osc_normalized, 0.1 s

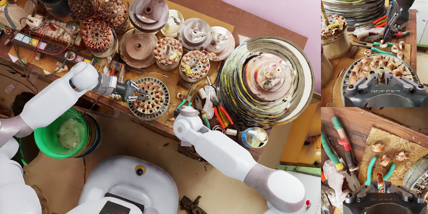R 479 -100 46, 31 9 -95, -27 96 0, 12. L 471 59 80, 14 -76 -64, -98 -17 0, 15. Camera 295 -47 1351, 12 3 -99, 33 -94 1

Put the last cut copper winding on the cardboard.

[-0.004, -0.001, -0.009, 0.000, 0.000, 0.000, 1.00, 0.000, 0.000, 0.000, 0.000, 0.000, 0.000, 1.00]
